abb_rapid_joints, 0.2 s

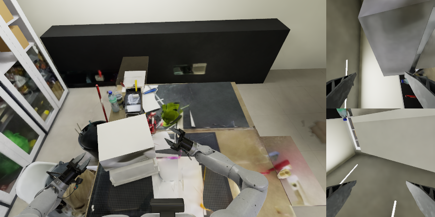R joints -24 -41 -3 -85 -83 36 -40, 503 -12 316, 35 86 38, -94 33 12, 82. L joints 77 24 -22 -94 26 -26 77, 367 443 321, 83 -54 12, 19 6 -98, 82. Camera -79 -4 1174, 68 2 -74, 0 -100 -3
T_ROB_R: MoveAbsJ [-23.7,-41.4,-3.1,-85.1,-83.5,36.4,-40.0], vmax, fine, tool0;
T_ROB_R: g_MoveTo 81.9;
T_ROB_L: MoveAbsJ [76.6,23.7,-21.6,-93.6,25.7,-25.9,76.9], vmax, fine, tool0;
T_ROB_L: g_MoveTo 81.8;

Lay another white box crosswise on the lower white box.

T_ROB_R: MoveAbsJ [-23.7,-40.5,-3.0,-85.8,-83.3,36.3,-40.4], vmax, fine, tool0;
T_ROB_R: g_MoveTo 82.6;
T_ROB_L: MoveAbsJ [76.5,24.3,-21.0,-93.9,25.8,-25.9,77.7], vmax, fine, tool0;
T_ROB_L: g_MoveTo 82.3;
